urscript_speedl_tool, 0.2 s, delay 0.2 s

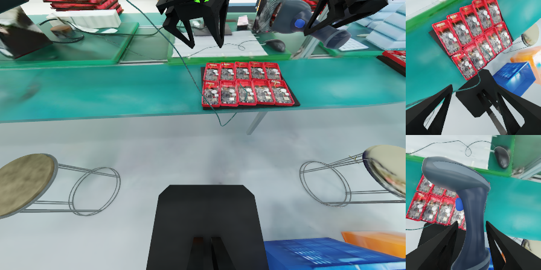R 283 110 364, -9 88 47, 97 -3 24, 52. L 5 119 315, 40 90 17, 80 -25 -54, 79. Base. Camera 305, 0 87 50, 100 0 0

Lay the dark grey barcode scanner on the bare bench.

speedl(in_tool([-0.018, 0.134, 0.051, -0.23, 0.11, 0.32]), a=5) # right
rq_move(216) # right
speedl(in_tool([0.011, 0.027, 0.061, 0.13, -0.14, -0.17]), a=5) # left
rq_move(50) # left
set_base([0.000, 0.000, 0.00])
